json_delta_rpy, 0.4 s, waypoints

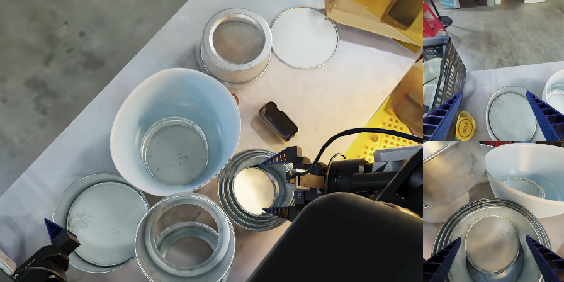R 177 -173 99, 65 56 -51, 65 -76 0, 103. L 443 219 308, 81 -13 -57, -13 -99 3, 103. Camera 190 3 1087, 15 -18 -97, -76 -65 0

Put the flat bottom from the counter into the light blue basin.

{"right": {"position": {"x": -21.4, "y": -19.1, "z": 36.7}, "rotation": {"roll": 0.0, "pitch": 0.1, "yaw": -0.1}, "grip": 1.00}}
